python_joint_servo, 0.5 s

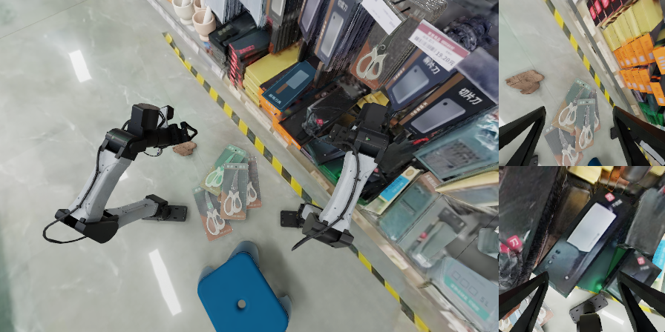R joints -21 70 91 -83 3 8, 229 -408 303, 42 -23 -88, -49 -87 -1, 98. L joints -22 65 76 -62 10 -35, 255 173 280, 51 -40 -76, 2 -88 47, 94. Camera -112 -104 964, 35 4 -94, 5 -100 -3
right.servo_j([-0.374, 1.214, 1.594, -1.455, 0.056, 0.134])
right.gripper.move(0.098)
left.servo_j([-0.389, 1.130, 1.319, -1.078, 0.175, -0.612])
left.gripper.move(0.094)

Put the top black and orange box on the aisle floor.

right.servo_j([-0.475, 1.158, 1.563, -1.497, 0.164, 0.307])
left.servo_j([-0.678, 1.091, 1.113, -0.637, 0.080, -1.045])
left.gripper.move(0.093)
